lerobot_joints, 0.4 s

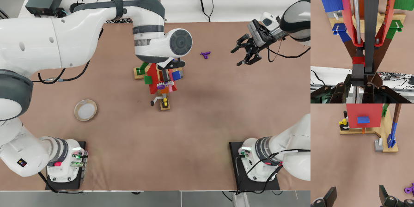R joints 52 -21 -47 -140 19 124 -103, 437 -381 279, -6 49 -87, 98 18 3, 73. L joints -38 22 -26 -96 56 120 84, 484 -20 318, 64 8 -77, -16 99 -3, 22. Camera -53 19 934, 35 1 -94, 0 -100 -1
{"right_j1.pos": 52.3, "right_j2.pos": -20.8, "right_j3.pos": -46.6, "right_j4.pos": -139.7, "right_j5.pos": 19.0, "right_j6.pos": 123.6, "right_j7.pos": -102.8, "right_grip.pos": 85, "left_j1.pos": -38.2, "left_j2.pos": 21.8, "left_j3.pos": -25.7, "left_j4.pos": -95.5, "left_j5.pos": 55.5, "left_j6.pos": 120.3, "left_j7.pos": 83.8, "left_grip.pos": 26}

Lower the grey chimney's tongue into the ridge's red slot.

{"right_j1.pos": 52.3, "right_j2.pos": -20.8, "right_j3.pos": -46.6, "right_j4.pos": -139.7, "right_j5.pos": 19.0, "right_j6.pos": 123.6, "right_j7.pos": -102.8, "right_grip.pos": 85, "left_j1.pos": -38.1, "left_j2.pos": 22.6, "left_j3.pos": -26.2, "left_j4.pos": -94.6, "left_j5.pos": 55.0, "left_j6.pos": 119.2, "left_j7.pos": 84.4, "left_grip.pos": 0}
